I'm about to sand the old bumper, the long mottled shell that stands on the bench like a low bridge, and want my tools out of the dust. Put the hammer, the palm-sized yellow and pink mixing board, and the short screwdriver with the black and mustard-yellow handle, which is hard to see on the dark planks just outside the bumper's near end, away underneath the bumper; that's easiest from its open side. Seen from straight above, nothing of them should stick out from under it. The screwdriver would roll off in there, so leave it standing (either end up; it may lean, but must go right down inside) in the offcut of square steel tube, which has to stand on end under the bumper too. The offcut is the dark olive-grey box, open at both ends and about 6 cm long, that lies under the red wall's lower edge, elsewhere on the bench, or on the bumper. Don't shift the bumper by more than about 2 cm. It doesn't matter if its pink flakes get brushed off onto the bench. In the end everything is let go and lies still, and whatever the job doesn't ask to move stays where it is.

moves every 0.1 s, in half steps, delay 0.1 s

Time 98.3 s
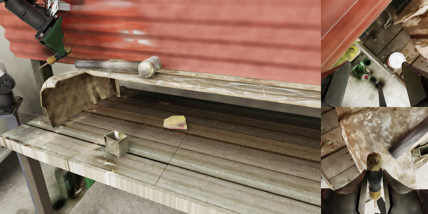C523 R419526441568566531557478421026 L387522514578555529535501406087

R626396423540504459490
R632402431543504453490
R635418435547506446490
R636424438548506440490
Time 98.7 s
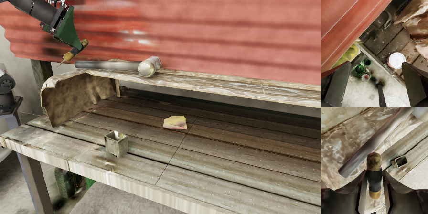C523 R445523422581551529544482412026 L387522514578555529535501406087

R631454442548508438490
R632468447547510435490
R621488455548512438490
R613490457549512439490
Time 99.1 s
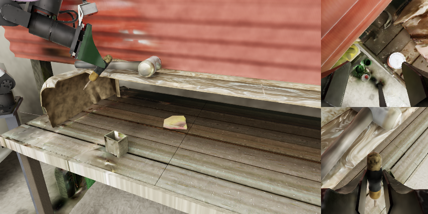C523 R462537408589539523531487406026 L387522514578555529535501406087

R599484465547510439490
R587484469542508439490
R567484481537506445490
R554480487532504449490
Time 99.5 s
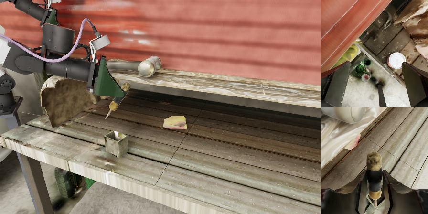C523 R474554398595526517519494402026 L387522514578555529535501406087

R538478499527502458490
R527482502521500464490
R516466509515498470490
R510452510512498472490
